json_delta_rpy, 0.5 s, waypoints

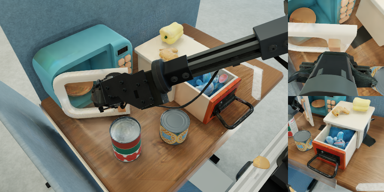R 343 212 92, 50 -28 -82, -51 -86 -2, 19. Camera 71 377 457, 50 -43 -75, -66 -75 0

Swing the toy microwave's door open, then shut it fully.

{"arm": {"position": {"x": 19.6, "y": -20.2, "z": -0.1}, "rotation": {"roll": 0.2, "pitch": 0.4, "yaw": 11.8}, "grip": 0.27}}
